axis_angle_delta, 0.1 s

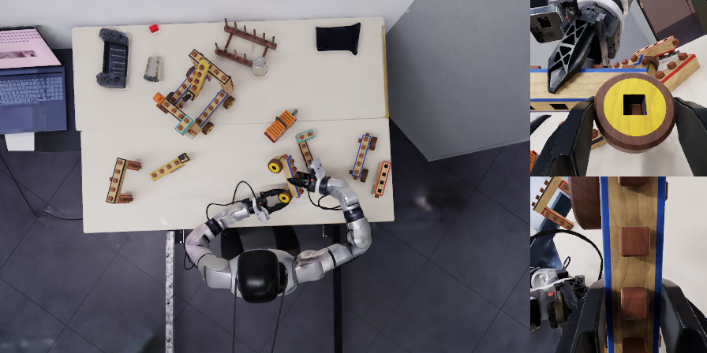R 292 -125 136, 32 88 -36, 56 -48 -67, 31. L 223 -92 110, 21 -97 10, -82 -23 -52, 51. Camera 240 -24 1505, 5 -1 -100, -9 -100 0

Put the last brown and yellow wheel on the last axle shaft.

right position: -0.4 0.7 0.7; rotation: 0.81 0.13 0.57 2.6; gripper: 0.0
left position: 0.6 0.0 -1.0; rotation: 0.83 0.21 0.51 1.7; gripper: 1.0
